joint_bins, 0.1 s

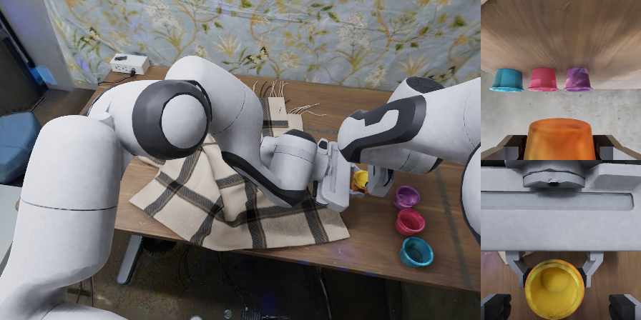R joints 8 8 -9 -139 5 148 -45, 496 -253 161, 2 3 -100, 100 -8 2, 77. L joints -3 52 -37 -103 -90 137 17, 491 -245 109, -8 -97 -22, 100 -8 0, 51. Camera -6 -2 807, 60 10 -80, 17 -99 0

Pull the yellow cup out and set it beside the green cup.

128 129 128 128 129 129 128 255 128 128 128 128 128 128 128 155
